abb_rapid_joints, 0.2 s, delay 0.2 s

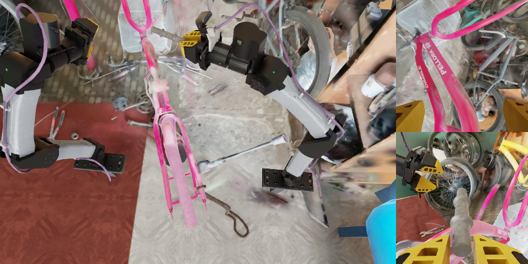R joints 61 98 121 -27 -6 0, 222 44 705, 38 92 -7, 92 -38 0, 16. L joints -22 67 111 -71 -9 -71, 249 327 661, 87 -19 -45, 32 -47 82, 63. Camera -264 -29 1221, 40 2 -92, 9 -100 2
T_ROB_R: MoveAbsJ [61.3,98.1,121.0,-27.1,-6.3,-0.4], vmax, fine, tool0;
T_ROB_R: g_MoveTo 15.5;
T_ROB_L: MoveAbsJ [-22.0,66.6,111.0,-71.4,-8.8,-71.5], vmax, fine, tool0;
T_ROB_L: g_MoveTo 63.4;

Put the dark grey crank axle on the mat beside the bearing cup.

T_ROB_R: MoveAbsJ [61.6,97.6,121.4,-25.1,-3.8,-0.1], vmax, fine, tool0;
T_ROB_R: g_MoveTo 0.0;
T_ROB_L: MoveAbsJ [-45.1,68.8,113.0,-58.7,-30.3,-83.9], vmax, fine, tool0;
T_ROB_L: g_MoveTo 64.3;
